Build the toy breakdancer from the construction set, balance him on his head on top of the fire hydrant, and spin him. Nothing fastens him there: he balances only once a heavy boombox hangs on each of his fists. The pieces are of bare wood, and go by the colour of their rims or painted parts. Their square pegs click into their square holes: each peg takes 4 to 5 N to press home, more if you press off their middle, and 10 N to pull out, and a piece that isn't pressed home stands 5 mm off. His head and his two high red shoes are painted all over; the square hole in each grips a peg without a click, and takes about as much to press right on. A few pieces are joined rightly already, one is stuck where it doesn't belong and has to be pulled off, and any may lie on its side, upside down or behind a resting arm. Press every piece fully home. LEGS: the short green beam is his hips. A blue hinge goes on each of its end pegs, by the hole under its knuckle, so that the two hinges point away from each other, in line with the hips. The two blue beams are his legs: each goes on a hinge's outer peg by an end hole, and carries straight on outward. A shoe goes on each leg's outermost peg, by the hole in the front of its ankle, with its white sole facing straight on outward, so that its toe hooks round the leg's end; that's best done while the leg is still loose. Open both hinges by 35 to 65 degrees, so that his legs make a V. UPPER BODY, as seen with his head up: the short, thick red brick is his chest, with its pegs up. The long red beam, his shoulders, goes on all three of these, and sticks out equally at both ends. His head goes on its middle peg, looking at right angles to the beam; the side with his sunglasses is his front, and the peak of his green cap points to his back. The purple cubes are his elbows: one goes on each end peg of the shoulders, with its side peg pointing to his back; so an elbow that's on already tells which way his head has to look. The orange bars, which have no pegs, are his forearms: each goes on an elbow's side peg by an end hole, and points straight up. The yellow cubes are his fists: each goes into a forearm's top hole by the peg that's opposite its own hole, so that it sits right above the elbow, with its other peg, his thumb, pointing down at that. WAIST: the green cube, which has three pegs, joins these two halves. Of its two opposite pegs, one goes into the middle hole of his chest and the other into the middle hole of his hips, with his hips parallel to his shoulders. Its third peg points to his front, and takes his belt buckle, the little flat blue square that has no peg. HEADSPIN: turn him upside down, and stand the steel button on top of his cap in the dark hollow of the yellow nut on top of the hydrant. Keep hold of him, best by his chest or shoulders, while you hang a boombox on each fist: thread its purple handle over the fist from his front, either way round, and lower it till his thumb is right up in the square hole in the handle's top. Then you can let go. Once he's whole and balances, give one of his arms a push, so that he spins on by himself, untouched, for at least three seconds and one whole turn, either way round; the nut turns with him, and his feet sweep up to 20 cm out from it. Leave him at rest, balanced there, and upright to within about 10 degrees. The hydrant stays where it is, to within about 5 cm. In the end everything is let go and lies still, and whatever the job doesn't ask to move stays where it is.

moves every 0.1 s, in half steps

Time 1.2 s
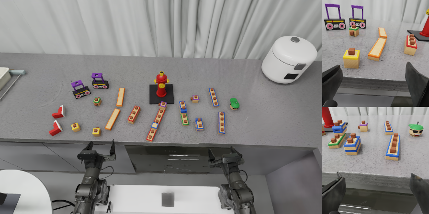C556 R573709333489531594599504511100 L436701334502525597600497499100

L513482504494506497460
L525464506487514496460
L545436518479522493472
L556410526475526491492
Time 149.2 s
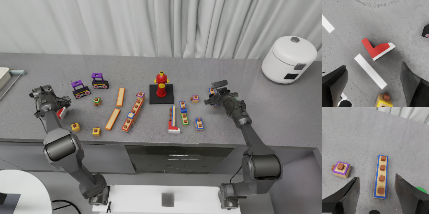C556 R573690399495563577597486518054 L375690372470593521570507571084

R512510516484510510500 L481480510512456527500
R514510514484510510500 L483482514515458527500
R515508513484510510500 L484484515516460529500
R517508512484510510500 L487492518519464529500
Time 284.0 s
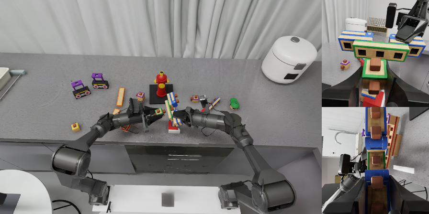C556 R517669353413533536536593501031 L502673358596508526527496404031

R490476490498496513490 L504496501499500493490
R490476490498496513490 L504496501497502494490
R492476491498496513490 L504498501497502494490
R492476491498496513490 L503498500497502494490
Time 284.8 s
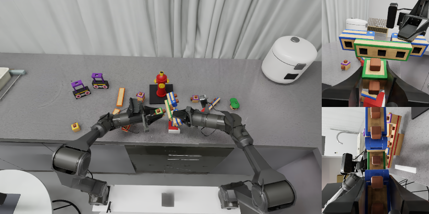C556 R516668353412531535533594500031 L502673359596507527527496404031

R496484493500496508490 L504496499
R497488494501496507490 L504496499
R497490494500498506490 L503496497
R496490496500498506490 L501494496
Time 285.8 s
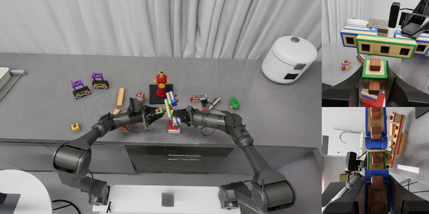C556 R516667352411529535531595501031 L502673359596506527527495404031

R497496494 L506476480501510501490
R499498496 L506476477503510503490
R499498496 L506476477503508503490
R499498496 L505480479504508501490
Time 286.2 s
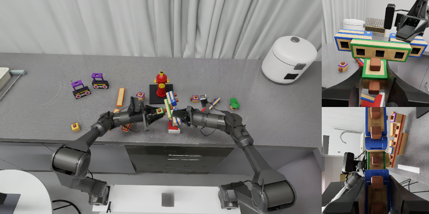C556 R516666352411528535531595501031 L503671358597508524524496403031

R499498496 L503484486
R499498496 L500488489
R499498496 L502488490
L502488490
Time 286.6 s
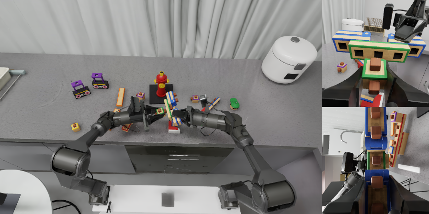C556 R516666352410528534530595501031 L503671357597508523523497403031

L500488492
L500490492
L499490490
L499490490
L499490490
L499490490
L499490490
L500490492
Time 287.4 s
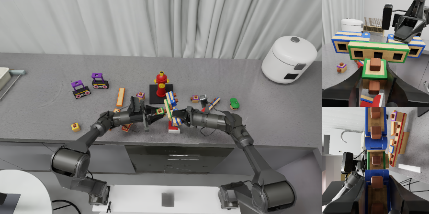C556 R516666352410528534530595501031 L503670357597508522523497403031

L500492494
L501494496
L501494496
L501494496
L501494496
L500494497
L500496497
L501496496
L500496497
L500496497
L501496496
L501498496
L500498497
L499494496
L497490494
L496488493503500497490
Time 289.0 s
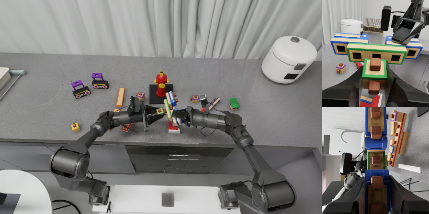C556 R516666352410528534530595501031 L503669356597508522522497403031

L494486494
L496492496
L497496497
hold
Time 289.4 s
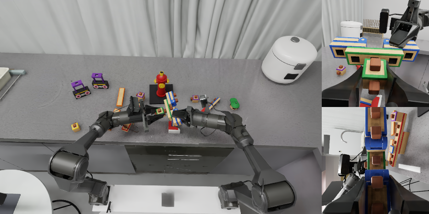C556 R516666352410528534530595501031 L503667356597507522522499403031

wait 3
L499500501
L500500503
L503498503
L506498503501502499490
L507498504
L508496506
L508498506
L507500504
L507500504
L507500504
L507500504
L507500504
L507500504
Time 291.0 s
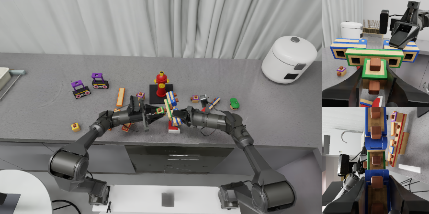C556 R516666352410528534530595501031 L503667356597507522522499403031

L506500503
L504500501
hold
hold
R492506489497494500490 L508492500500504497490
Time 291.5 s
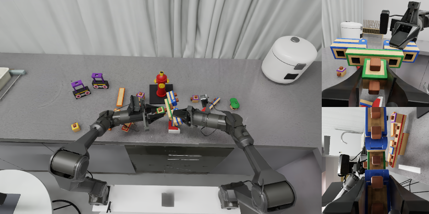C556 R516666352410528535530595501031 L504667356597507522522499402031

R485512479494488500490 L513484499501506496490
R478514471490486498490 L513478493506504494490
R472514463486482497490 L514474486511504495490
R472514463486482497490 L512474486510504493490
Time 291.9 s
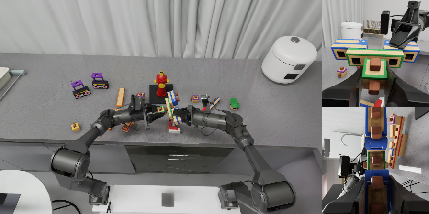C556 R517666353411528536529596498031 L504667357597507522522500403031

R472514463489482497490 L512476486509504494490
R470518457496478499490 L513476485504506493490
R468522453499474499490 L513474488502508493490
R467526448501470499490 L513474488499508493490
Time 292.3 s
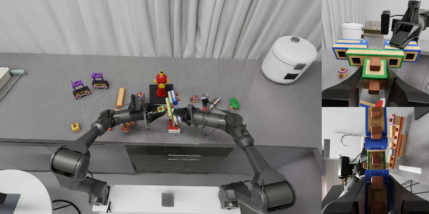C556 R517666354411528537530595499031 L504667358597506523523500403031

R464528446503468500490 L514474489494508491490
R466526444499468501490 L514474489496508493490
R466526444494470500490 L514474486499508493490
R462526437489468497490 L514468483504508493490
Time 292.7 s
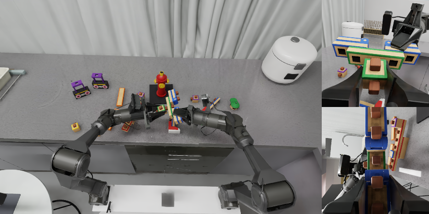C556 R517666354411526538529596502031 L504667358597507523523497403031

R457528433484466498490 L516464479509508492490
R453530428482464498490 L517462478510508490490
R452532427483462497490 L519460476510510490490
R450532423485462495490 L520458475510510490490
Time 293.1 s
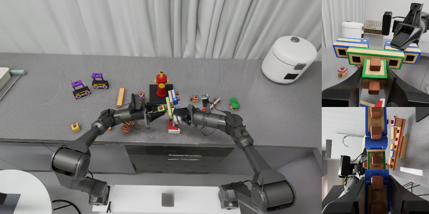C556 R517666354411526538528596500031 L504667359597507523523498403031

R450532423487460496490 L520456475510510490490
R450530423487460496490 L520456475510510490490
R452530421487460496490 L520456475510510487490
R452530421487460496490 L522456474510510487490
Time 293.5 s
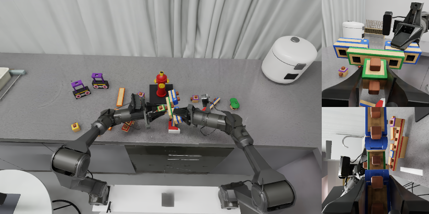C556 R517666354411527538528596498031 L504667359597507523524498403031

R452530421489458494490 L520456472509510489490
R452532421490458496490 L520458472509512489490
R452532421490458496490 L520458472509512489490
R451532420490458496490 L520458472509512489490
R451532420489458497490 L520458472509512489490
R451532420489458497490 L520458472509512489490
R462524434493466496490 L516466473506510492490
R470520446494472497490 L512474475504510493490
R474516453496476496490 L509480478503508494490
R474516453496476496490 L509480478503508494490
R478512460497478497490 L507484479504508496490
R482510464497482497490 L506488480503508497490
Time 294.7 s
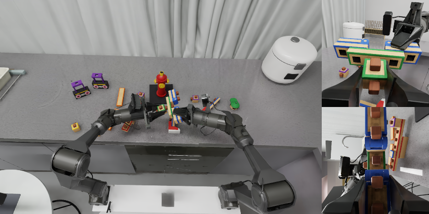C556 R517666355412527538528596499031 L504667359597507524524499403031

R484508469499484496490 L503490480503508497490
R488506473500486497490 L502494482501506499490
R489504477500488497490 L500496483501506499490
R492502483500490497490 L499500484
R495500486501492499490 L499502484500504500490
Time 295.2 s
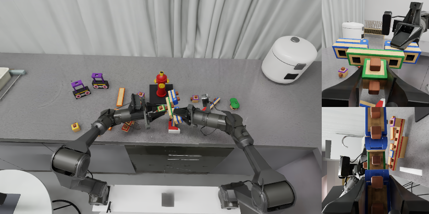C556 R517666354411527538529596499031 L505667358597507523523499403031

R495500486501492499490 L499500484
R495500486500492497490 L499500487
R493502487500492497490 L499500487
R493502487501492499490 L499500487
R493500487501492499490 L499500487
R493502487500492497490 L499502487
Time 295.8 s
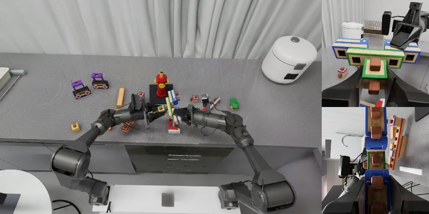C556 R517666354411527537529596499031 L505667358597506523523498403031

R493500487500492497490 L499500490
R495500489501492499490 L499500490
R493500490501494499490 L500498492
R493500490501494499490 L500498492
R493500490501494499490 L499498493
R493500490501494499490 L499498493
R493500490501494499490 L499498493
R493500490501494499490 L499498493
R494500491501494499490 L499498493
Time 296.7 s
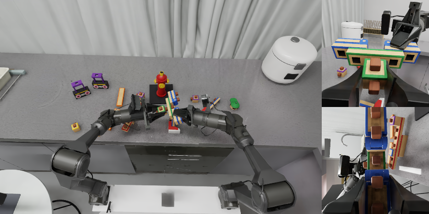C556 R517666353411528537530596499031 L504667358597507522522498403031

R494498491 L499498493
R496498493 L500498494
R494498494 L500498494
R494498494 L501496496
R496498496 L501496496
R496498496 L500496497
R496498496 L501496496
R496498496 L501496496
R496498496 L501496496
R496498496 L494500494
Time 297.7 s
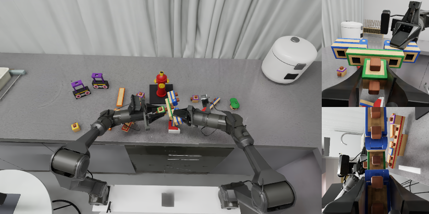C556 R517666353411528536530595500031 L504667357597507522522499403031

R496498496 L489502494
R497498497 L486504494
L482504495
L482504495
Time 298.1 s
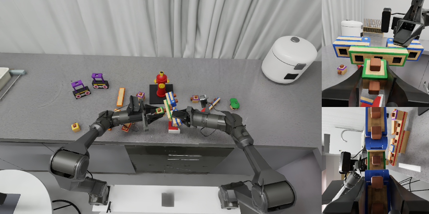C556 R515666351410528532530595501031 L503668357597508523523498403031

R504500507 L485500493501500499490
R507500513500506500490 L490500493
R508502514500508500490 L494498494
R510502516500508500490 L496498496
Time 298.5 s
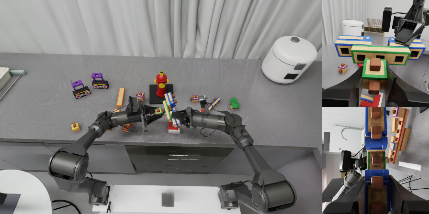C556 R515666350409528531530595502031 L502668356597508524524498403031

R510500516500508500490 L496498496
R510502516500508500490 L496498496
R510502516500508500490 L496498496
R510500516500508500490 L496498496
R508502514500508500490 L496498496
R508500514500508500490 L497496494
R510500516500508500490 L499496493
R510502516500508500490 L502496490
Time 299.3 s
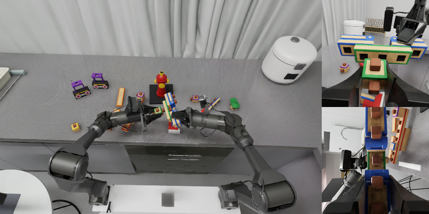C556 R515666350409528531530595502031 L501669357597508524525499403031

R510500516500508500490 L502496490500506497490
R510500516500508500490 L502494490500506497490
R510500516500508500490 L502494490500506497490
R508502514500508500490 L502494490500506497490
R508502514500508500490 L502494490500506497490
R508500514500506500490 L503492492500506497490
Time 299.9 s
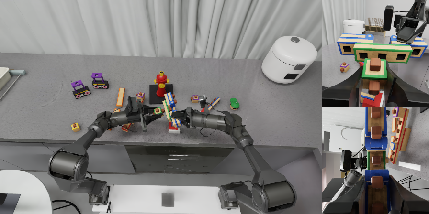C556 R515666350409528531530595502031 L501669357597509524524499403031

R508502514500506500490 L503492492500506497490
R508502514500508500490 L503492492500506497490
R508502514500508500490 L503490492499504496490
R508500514497506500490 L503490492500504494490
R508502514497506500490 L503490492499504496490
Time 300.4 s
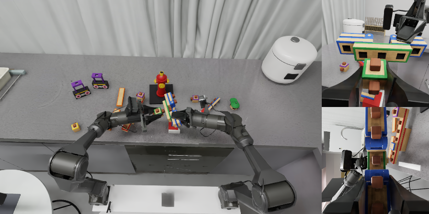C556 R515666350409528531530595502031 L501669356597509524524499403031

R508500514499508501490 L502490493499504496490
R507502513499508501490 L502490493499504496490
R507502513499506499490 L502490493499504496490
R508502514499508499490 L503486486499504496490
R508502514499508501490 L505482482497504497490
